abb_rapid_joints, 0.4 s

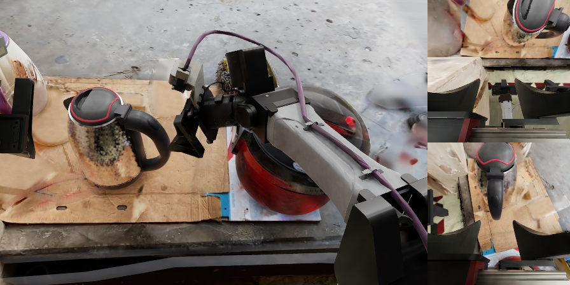R joints 18 101 82 -24 -48 -35, 389 20 199, 23 86 -46, 97 -26 0, 81. L joints 11 85 110 -88 4 11, 268 278 310, 45 2 -89, 0 -100 -2, 87. Camera -3 2 710, 58 -9 -81, -5 -100 7
T_ROB_R: MoveAbsJ [18.5,100.8,81.8,-24.2,-47.7,-34.8], vmax, fine, tool0;
T_ROB_R: g_MoveTo 80.8;
T_ROB_L: MoveAbsJ [11.5,85.1,109.9,-88.2,4.3,10.7], vmax, fine, tool0;
T_ROB_L: g_MoveTo 87.0;

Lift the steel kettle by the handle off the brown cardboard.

T_ROB_R: MoveAbsJ [24.6,108.8,82.8,-16.8,-41.9,-30.7], vmax, fine, tool0;
T_ROB_R: g_MoveTo 80.0;
